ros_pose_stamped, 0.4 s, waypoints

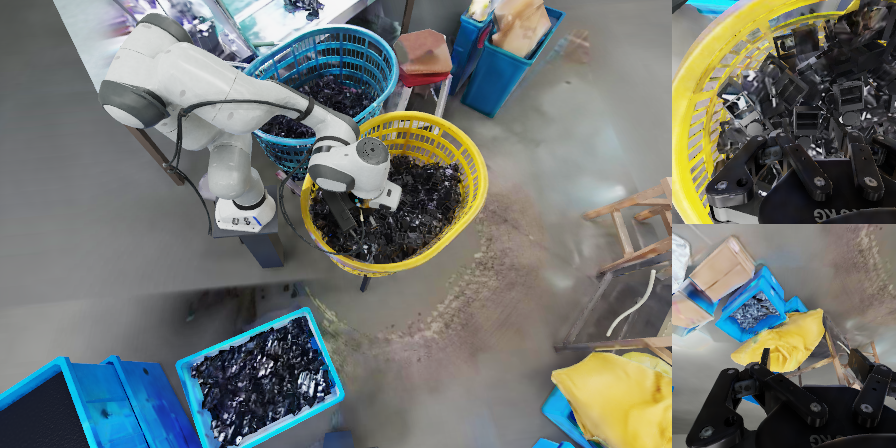R 320 -617 974, 45 -11 -88, 28 96 2, 88. L 292 193 802, -1 0 -100, -9 100 0, 49. Camera 71 -149 1688, 15 37 -92, 93 -38 0
right_pose: {position: {x: 0.3200, y: -0.6167, z: 0.9737}, orientation: {x: 0.140, y: 0.960, z: -0.022, w: 0.240}}
right_gripper: {position: 0.0876}
left_pose: {position: {x: 0.2916, y: 0.1934, z: 0.8017}, orientation: {x: 0.047, y: -0.999, z: 0.001, w: 0.003}}
left_gripper: {position: 0.0491}

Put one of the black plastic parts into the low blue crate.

left_pose: {position: {x: 0.2926, y: 0.1920, z: 0.7860}, orientation: {x: 0.047, y: -0.999, z: 0.001, w: 0.002}}
left_gripper: {position: 0.0494}
